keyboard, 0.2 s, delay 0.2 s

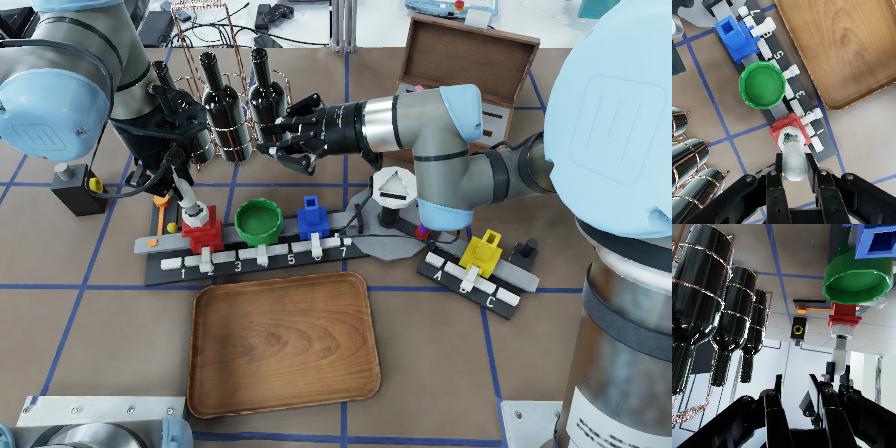R -114 488 475, -93 33 18, -12 20 -97, 32. L -249 516 401, 0 100 0, -34 0 -94, 28. Camera 702, -1 84 54, 100 1 0

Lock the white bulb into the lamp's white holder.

L> f6 x28
